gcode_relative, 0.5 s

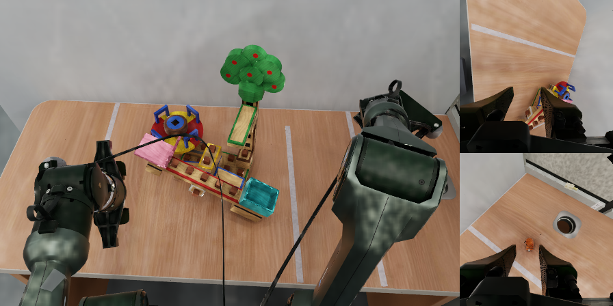R 378 -350 60, 29 -39 -87, -81 -59 0, 39. L 193 186 142, 46 8 -88, 87 16 47, 50. Camera -112 -31 712, 58 3 -81, 6 -100 0

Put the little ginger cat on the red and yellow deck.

T1 G91 G1 X4.4 Y-6.0 Z-13.5 A0.0 B0.0 C0.0 S38.6
T2 G91 G1 X0.0 Y0.0 Z0.0 A0.0 B0.0 C0.0 S50.1
